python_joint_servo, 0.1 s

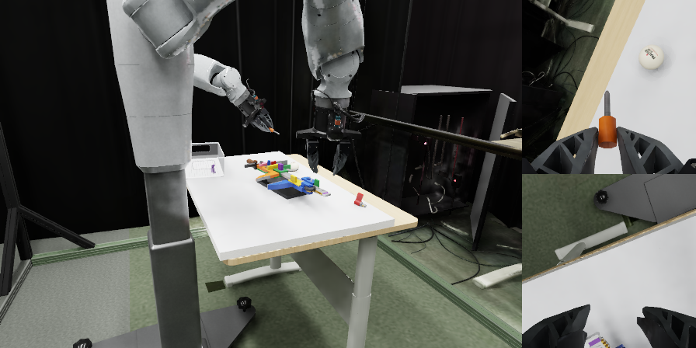R joints 37 -40 -60 -117 -107 -45 -23, 348 -202 172, 2 9 -100, -93 36 1, 41. L joints -40 8 65 -114 -17 24 -16, 430 369 162, 67 -9 -74, -70 -40 -59, 12. Camera -75 -883 422, 33 89 -32, 94 -35 0
right.servo_j([0.652, -0.696, -1.055, -2.036, -1.867, -0.792, -0.409])
right.gripper.move(0.041)
left.servo_j([-0.706, 0.138, 1.137, -1.996, -0.304, 0.427, -0.284])
left.gripper.move(0.012)

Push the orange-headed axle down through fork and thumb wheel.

right.servo_j([0.690, -0.744, -1.113, -2.035, -1.816, -0.744, -0.388])
right.gripper.move(0.039)
left.servo_j([-0.650, -0.075, 1.193, -2.129, -0.174, 0.486, -0.216])
left.gripper.move(0.000)
